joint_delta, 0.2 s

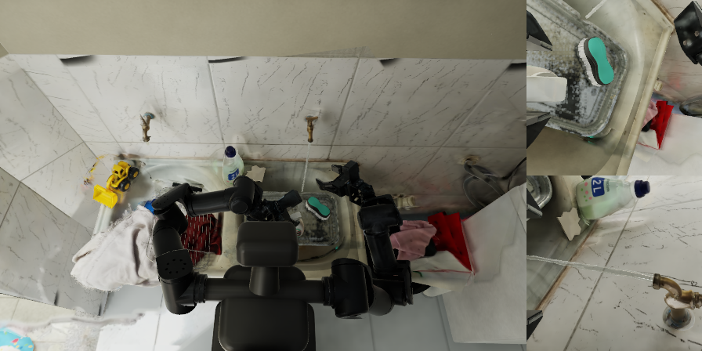R joints -1 -35 -11 -132 -28 60 36, 478 -229 226, 68 61 -41, 67 -74 0, 84. L joints -59 25 -68 -120 97 65 40, 327 -106 156, 26 -60 -76, -93 -38 -2, 60. Camera -147 -4 1326, 49 1 -87, 2 -100 0

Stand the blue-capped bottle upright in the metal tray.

R500501500499500501499501 L497500502502503502499509
